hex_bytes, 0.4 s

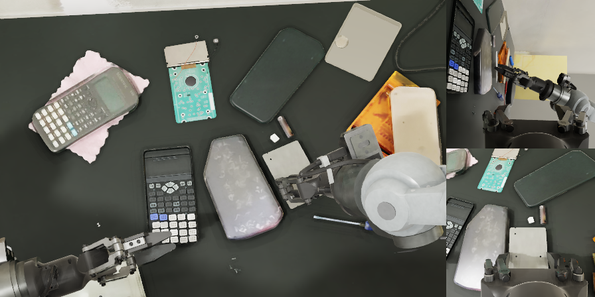R 113 1065 285, -33 89 31, 88 17 45, 65. L -76 955 160, 95 1 32, -1 -100 4, 78. Camera 1092, 0 96 29, 100 0 0

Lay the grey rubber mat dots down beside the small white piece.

7DE7E18518008008005B2800800800800800800217
